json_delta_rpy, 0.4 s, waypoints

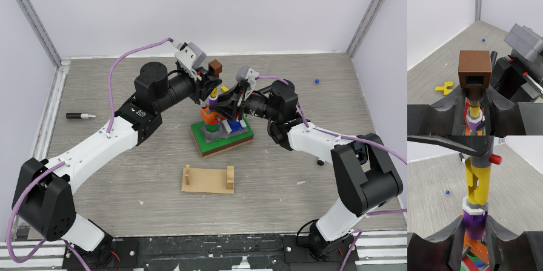R 363 -24 217, 36 93 -2, 93 -36 -1, 24. L 369 -22 319, 59 -80 -4, -80 -60 0, 20. Camera -182 16 959, 51 -1 -86, -3 -100 -1

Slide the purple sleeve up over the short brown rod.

{"right": {"rotation": {"roll": 0.4, "pitch": -0.4, "yaw": 0.5}, "grip": 0.20}, "left": {"position": {"x": -4.1, "y": 4.6, "z": 1.6}, "rotation": {"roll": 0.0, "pitch": -0.1, "yaw": -1.5}, "grip": 0.08}}
